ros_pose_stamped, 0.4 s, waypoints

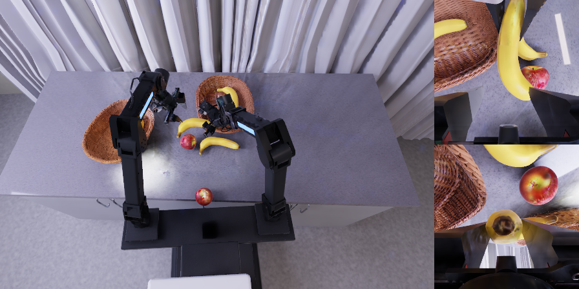R 392 -9 139, 33 58 -75, -80 59 11, 37. L 426 92 182, -1 -43 -90, -95 28 -13, 65. Camera -199 -49 1052, 47 0 -88, -5 -100 -2
right_pose: {position: {x: 0.3925, y: -0.0094, z: 0.1394}, orientation: {x: -0.403, y: 0.844, z: 0.202, w: 0.291}}
right_gripper: {position: 0.0371}
left_pose: {position: {x: 0.4261, y: 0.0916, z: 0.1816}, orientation: {x: 0.572, y: -0.789, z: 0.178, w: 0.134}}
left_gripper: {position: 0.0649}

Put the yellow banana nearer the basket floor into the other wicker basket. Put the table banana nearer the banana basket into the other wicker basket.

right_pose: {position: {x: 0.3925, y: -0.0094, z: 0.1394}, orientation: {x: -0.404, y: 0.844, z: 0.202, w: 0.291}}
right_gripper: {position: 0.0000}
left_pose: {position: {x: 0.4228, y: 0.0728, z: 0.1616}, orientation: {x: 0.628, y: -0.749, z: 0.153, w: 0.146}}
left_gripper: {position: 0.0660}
